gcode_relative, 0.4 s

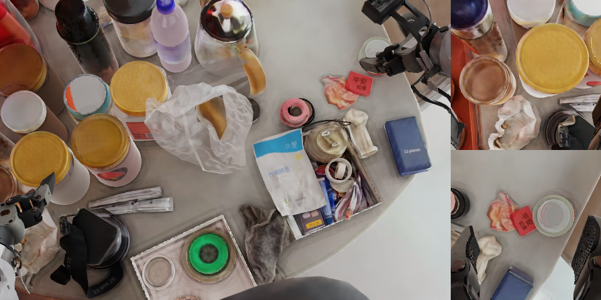R 510 -399 152, 54 24 -80, 42 -91 1, 90. L 456 235 208, 79 -13 -59, -15 -99 0, 121. Camera 190 -16 1019, 25 -8 -96, -31 -95 0

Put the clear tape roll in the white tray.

T1 G91 G1 X19.9 Y-20.8 Z-38.8 A-2.9 B8.4 C3.8 S89.3
